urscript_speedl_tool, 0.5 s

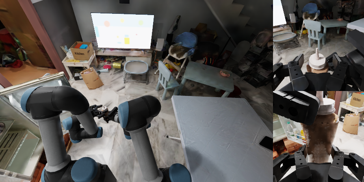R -243 916 575, -74 47 48, 55 0 84, 50. L -252 818 571, 64 34 69, 73 -1 -68, 63. Camera 1678, 2 72 69, 100 -3 0

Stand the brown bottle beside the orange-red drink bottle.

speedl(in_tool([0.000, 0.001, 0.000, 0.00, 0.00, 0.00]), a=5) # right
rq_move(202) # right
speedl(in_tool([0.001, 0.002, -0.002, 0.00, 0.00, 0.00]), a=5) # left
rq_move(254) # left
